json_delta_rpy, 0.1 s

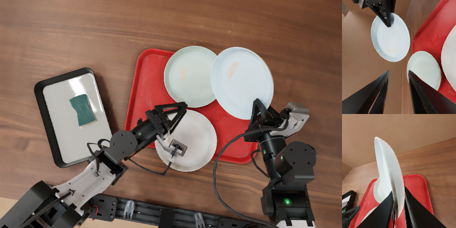R 360 -170 181, 86 27 -42, 10 -92 -38, 14. L 318 14 145, 70 -70 -14, -24 -4 -97, 39. Camera 260 31 842, 6 1 -100, 18 -98 0

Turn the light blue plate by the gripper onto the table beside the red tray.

{"right": {"position": {"x": 2.8, "y": -18.5, "z": -1.4}, "rotation": {"roll": -8.5, "pitch": -1.5, "yaw": 1.4}, "grip": 0.00}, "left": {"position": {"x": 2.4, "y": 4.9, "z": -2.8}, "rotation": {"roll": -4.3, "pitch": 6.8, "yaw": 4.4}, "grip": 0.42}}
